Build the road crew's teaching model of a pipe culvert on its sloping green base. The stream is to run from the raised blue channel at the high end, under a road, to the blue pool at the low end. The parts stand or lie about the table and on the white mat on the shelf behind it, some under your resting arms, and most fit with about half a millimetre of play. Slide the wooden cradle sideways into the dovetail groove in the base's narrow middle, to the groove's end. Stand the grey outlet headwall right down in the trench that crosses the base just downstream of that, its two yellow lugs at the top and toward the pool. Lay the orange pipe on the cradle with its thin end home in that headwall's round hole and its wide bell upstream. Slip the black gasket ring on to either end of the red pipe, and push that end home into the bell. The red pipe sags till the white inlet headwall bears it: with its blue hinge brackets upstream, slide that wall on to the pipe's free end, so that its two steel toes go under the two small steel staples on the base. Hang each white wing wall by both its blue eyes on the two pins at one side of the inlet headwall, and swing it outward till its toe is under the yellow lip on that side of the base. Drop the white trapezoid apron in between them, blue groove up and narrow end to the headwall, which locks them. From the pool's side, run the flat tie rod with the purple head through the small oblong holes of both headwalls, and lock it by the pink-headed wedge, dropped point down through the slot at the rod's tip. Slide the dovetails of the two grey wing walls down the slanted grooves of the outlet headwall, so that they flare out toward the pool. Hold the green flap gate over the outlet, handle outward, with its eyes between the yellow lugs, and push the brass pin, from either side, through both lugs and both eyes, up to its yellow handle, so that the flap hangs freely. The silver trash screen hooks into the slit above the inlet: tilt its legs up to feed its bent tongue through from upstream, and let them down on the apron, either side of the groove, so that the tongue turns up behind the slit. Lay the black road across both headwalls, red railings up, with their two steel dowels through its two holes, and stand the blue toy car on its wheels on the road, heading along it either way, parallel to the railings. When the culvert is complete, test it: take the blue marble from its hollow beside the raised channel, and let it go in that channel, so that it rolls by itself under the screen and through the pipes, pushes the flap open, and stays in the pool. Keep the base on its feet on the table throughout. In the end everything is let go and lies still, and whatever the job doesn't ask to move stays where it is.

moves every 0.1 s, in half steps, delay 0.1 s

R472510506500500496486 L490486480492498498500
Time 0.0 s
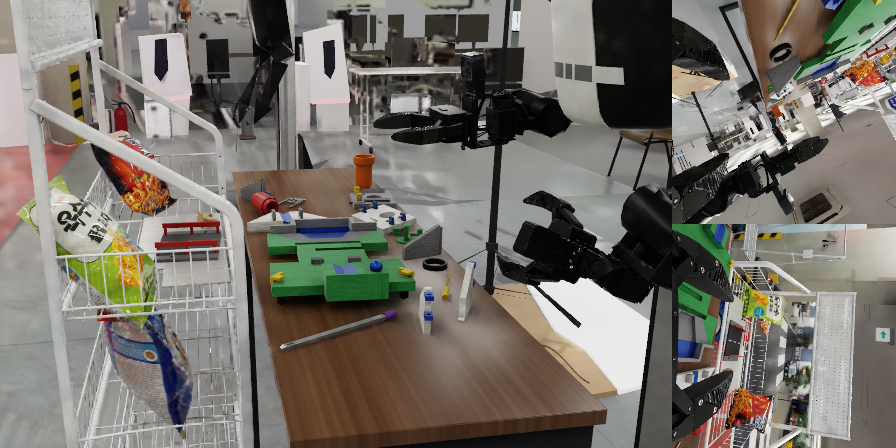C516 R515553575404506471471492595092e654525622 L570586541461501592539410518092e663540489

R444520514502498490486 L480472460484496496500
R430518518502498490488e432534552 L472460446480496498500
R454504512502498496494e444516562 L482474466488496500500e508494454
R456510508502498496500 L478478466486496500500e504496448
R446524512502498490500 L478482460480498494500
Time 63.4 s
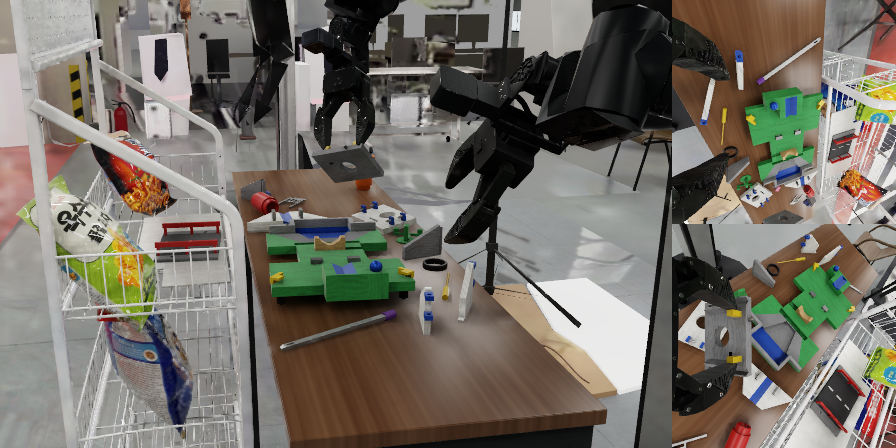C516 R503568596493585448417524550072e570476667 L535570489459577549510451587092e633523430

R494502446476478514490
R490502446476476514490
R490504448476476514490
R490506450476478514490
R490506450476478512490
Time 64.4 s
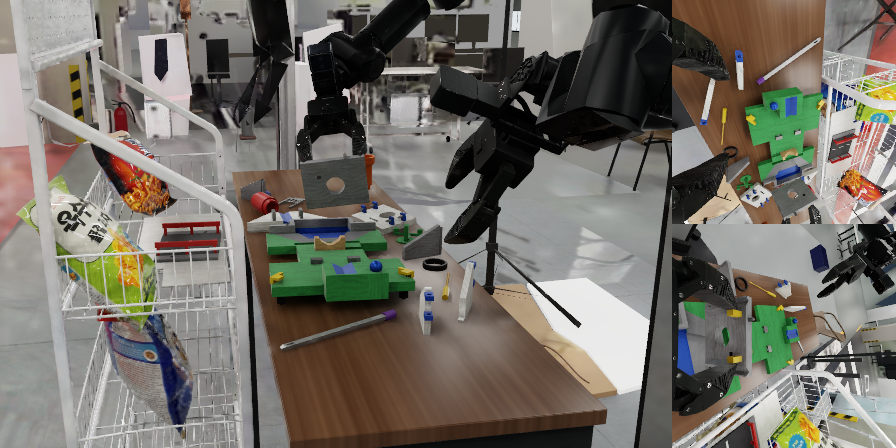C516 R499569567505550414401511500072e557488657 L535570489459577549510451587092e633523430

R488534470478492510490
R490532480482494506490
R494520490490496504490
R492516496494498504490
R492514494492498504490
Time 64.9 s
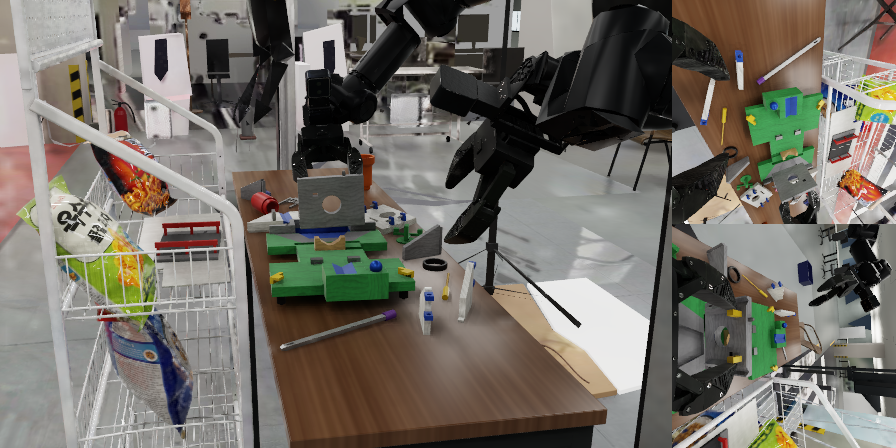C516 R497575560510536407400504491072e550502646 L535570489459577549510451587092e633523430

R496516490492498502490
R496516494494500502490
R494514496496500504490
R496514494494498502490
R496512494494498502490
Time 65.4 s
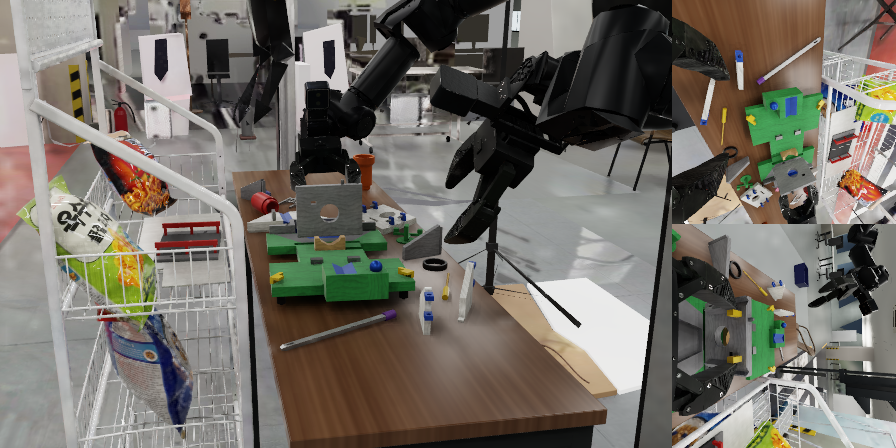C516 R497579558511531406401501489072e549508640 L535570489459577549510451587092e633523430

R496510496
R496504502
R496498502
hold
hold
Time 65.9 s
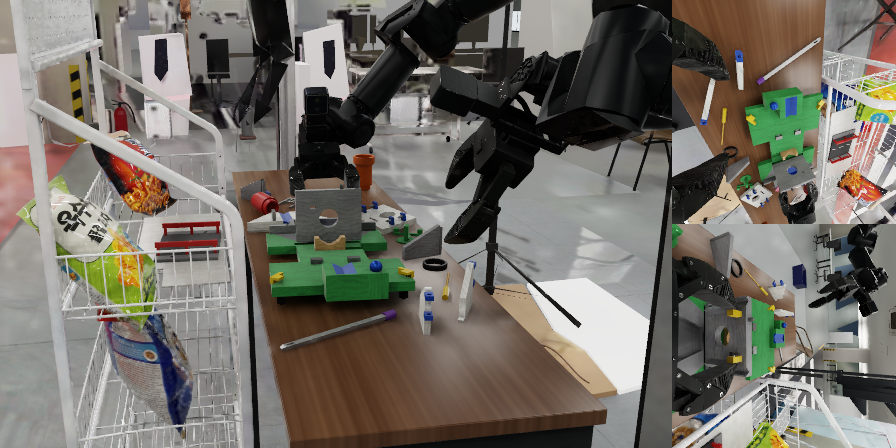C516 R496580558512529405401500488072e549512636 L535570489459577549510451587092e633523430

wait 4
R498502498
R498506496498502500490
R498504496
hold
hold
hold
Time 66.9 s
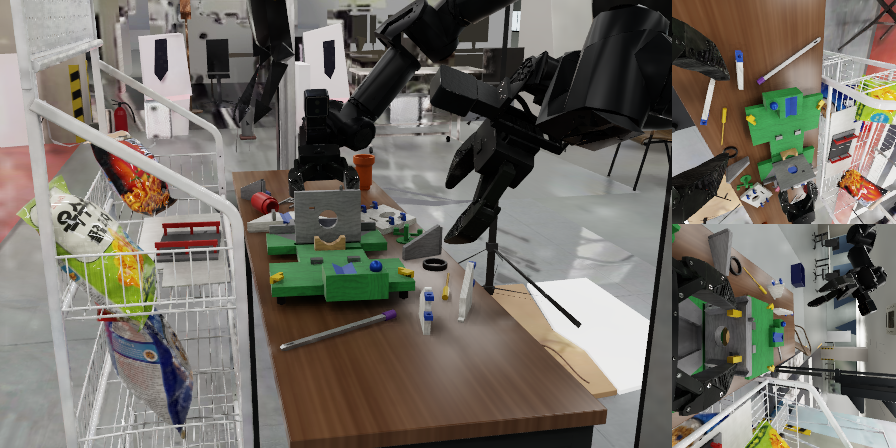C516 R496581557511528405401500489072e549513635 L535570489459577549510451587092e633523430

hold
R498500502
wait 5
R500502500
R500504500
R500506500
R500506500
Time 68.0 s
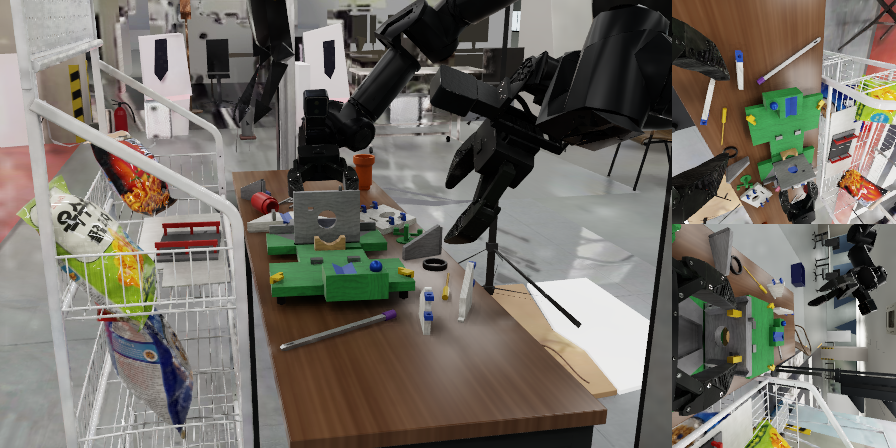C516 R496581557511528405401500489072e549513635 L535570489459577549510451587092e633523430

R500504500
R500504500
R500506500
R502506500
R502508500
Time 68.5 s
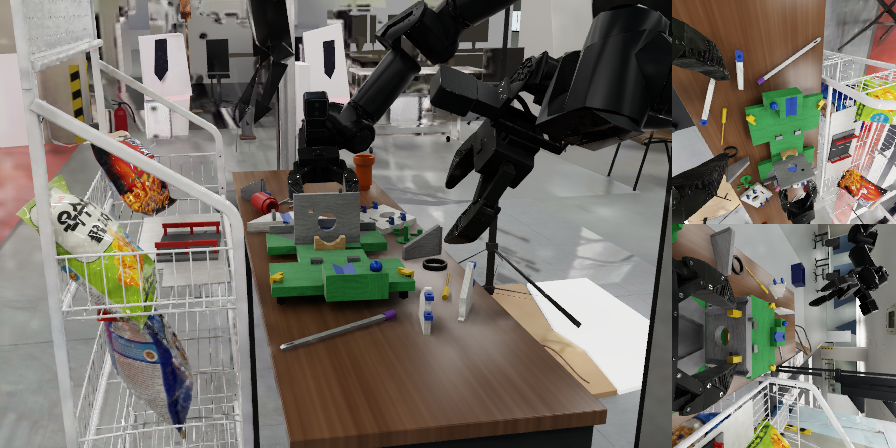C516 R496582557511528405401500489072e549515634 L535570489459577549510451587092e633523430

R500510498
R500510498
R500508500
R500508500
R500506500
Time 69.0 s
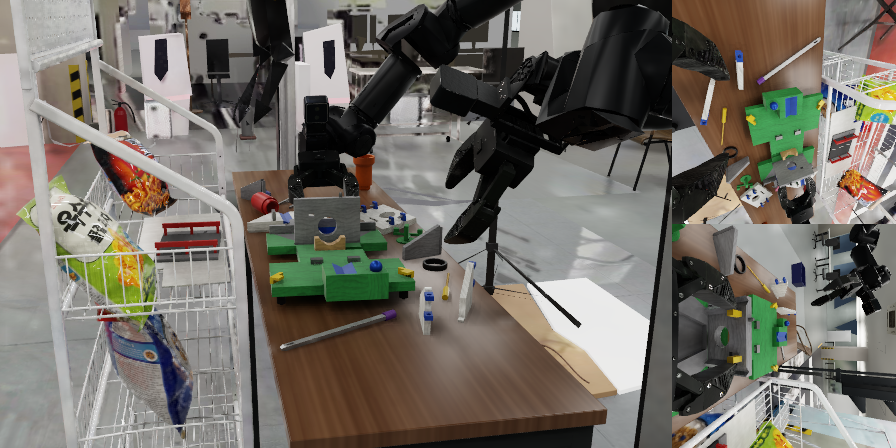C516 R496584557511528405401500489072e550516632 L535570489459577549510451587092e633523430

hold
hold
hold
R500502500500500498518
R500502500502500498518
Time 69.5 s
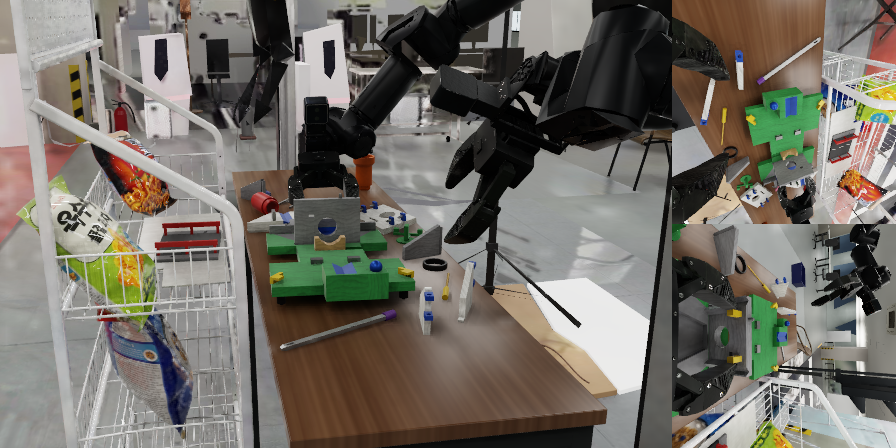C516 R496584557511528405401500489072e550517632 L535570489459577549510451587092e633523430

R500502500502500500516
R500498502500500500507
hold
hold
hold
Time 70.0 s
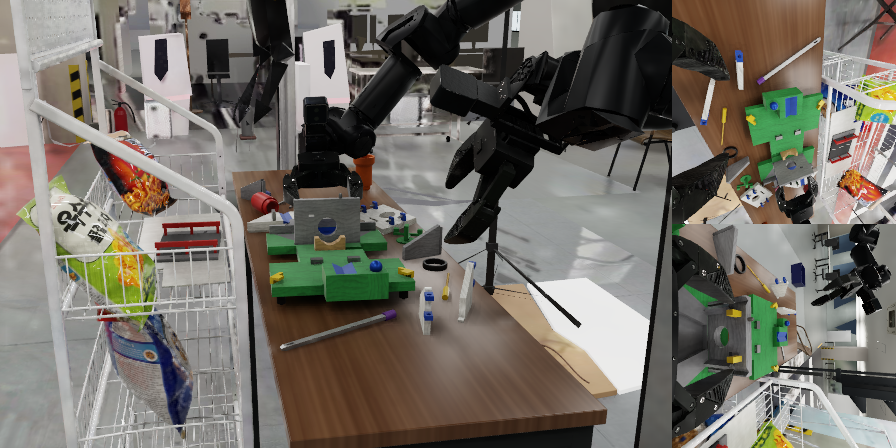C516 R496584557511528405401501489089e550515633 L535570489459577549510451587092e633523430

hold
R498494518
R496486534
R498464548504508502475
R504442548506514502475
R516454556508522500480
R526480550510528500492
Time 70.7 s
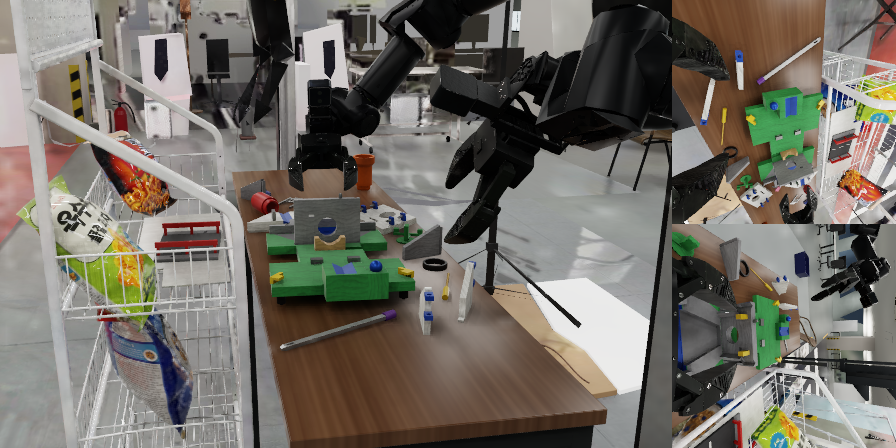C516 R494578569501533406400500498069e554506646 L535570489459577549510451587092e633523430

R532498556514530500500
R528496556514530500500
R528494558514530500500
R528496558512530500500
R526498558512532500500
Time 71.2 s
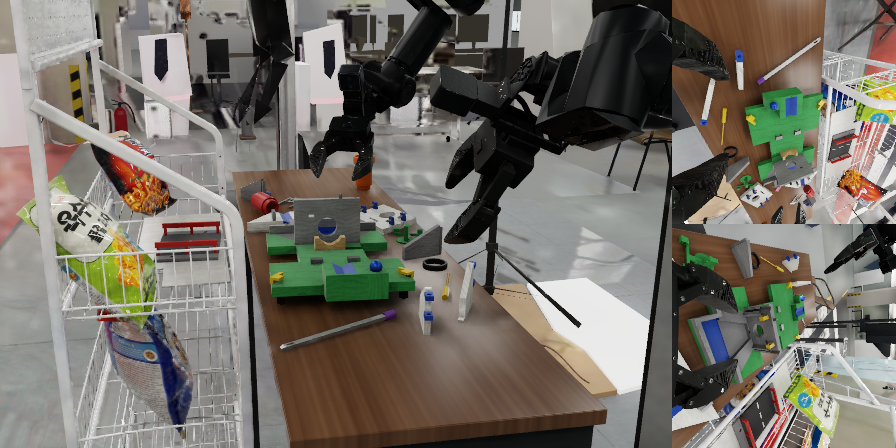C516 R499577586474545415404497527065e570490665 L535570489459577549510451587092e633523430

R524500558514532500500
R524498558514530500500
R524496558514530500500
R524498560514532500500
R526500560514532500500
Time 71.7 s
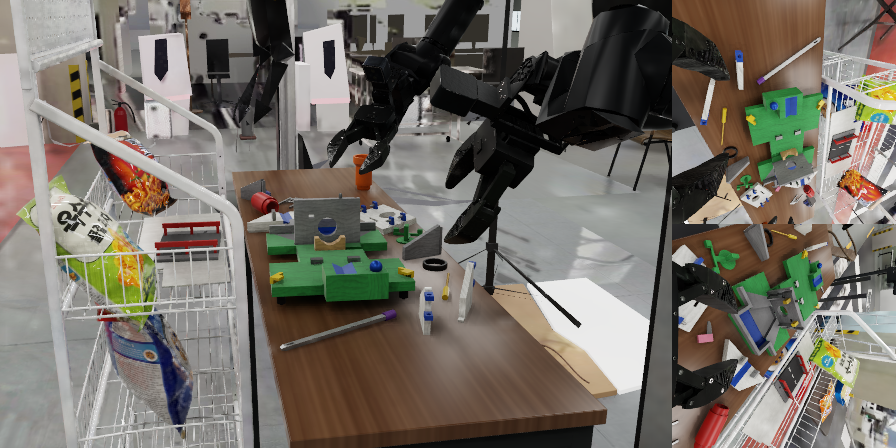C516 R503577603450556433416490554065e586479673 L535570489459577549510451587092e633523430

R528502560510532502500
R526502562508532504500e526464504
R520504538506520500500e510474500
R520502538500516504500
R516496554498524512500
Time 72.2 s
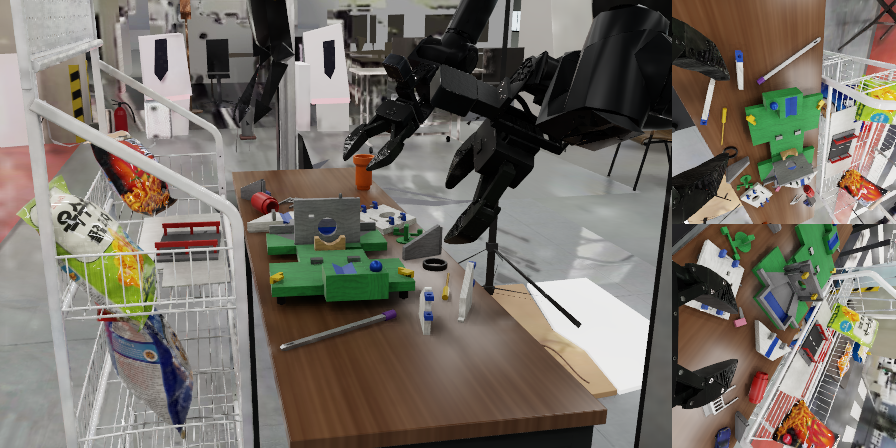C516 R508577618434558452433483572065e595472674 L535570489459577549510451587092e633523430

R522510556500522506500
R522506554494518508500
R518500562490522516500
R522512552494516510500
R522510548492516510500
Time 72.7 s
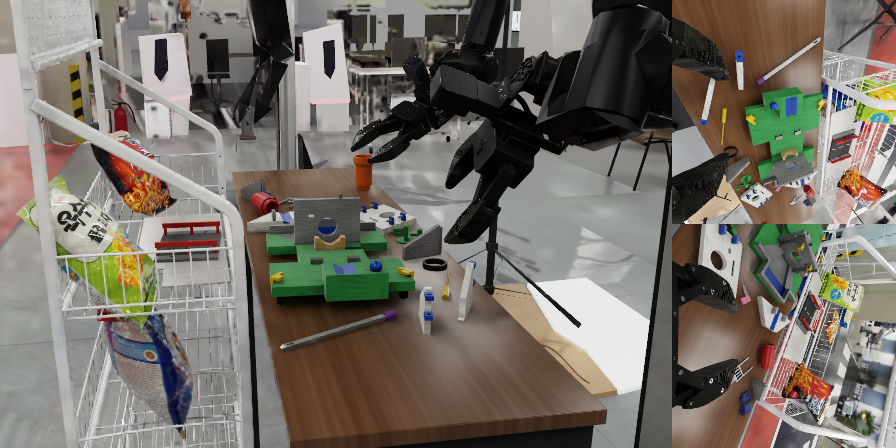C516 R511577632420548464450481585065e595473674 L535570489459577549510451587092e633523430

R518502562488522518500
R520510546494514510500
R522512548494514510500
R518500562488520520500
R522512544492512510500
